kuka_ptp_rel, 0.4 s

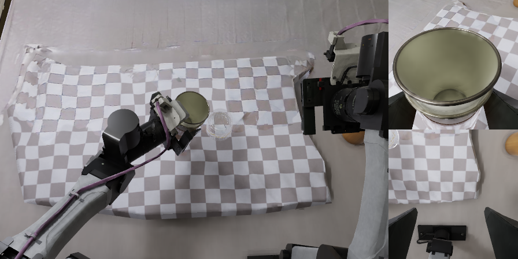R joints -10 85 111 -88 -5 -10, 271 -290 256, 47 1 -88, 2 -100 0, 87. L joints -28 80 46 21 25 15, 347 -10 151, 57 -80 -20, -82 -55 -17, 76. Camera 7 -23 855, 40 0 -92, -5 -100 -2

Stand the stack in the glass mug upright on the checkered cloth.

L: PTP_REL {A1 0.15, A2 -2.25, A3 -12.32, A4 15.45, A5 3.22, A6 -8.03}
L: GRIP(35.0)
